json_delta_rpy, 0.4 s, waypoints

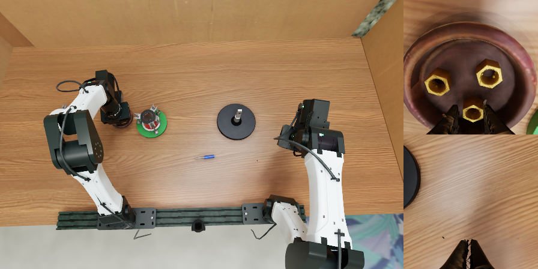R 223 -304 174, 31 -10 -95, -34 -94 -1, 0. L 372 300 22, -1 2 -100, 17 -99 -3, 22. Camera 4 -19 907, 32 0 -95, -3 -100 -1

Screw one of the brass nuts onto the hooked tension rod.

{"right": {"position": {"x": -0.1, "y": 0.1, "z": 0.1}, "rotation": {"roll": -0.1, "pitch": 0.0, "yaw": -0.1}}, "left": {"position": {"x": 2.5, "y": -0.3, "z": 4.4}, "rotation": {"roll": -0.5, "pitch": -0.4, "yaw": 0.0}, "grip": 0.00}}
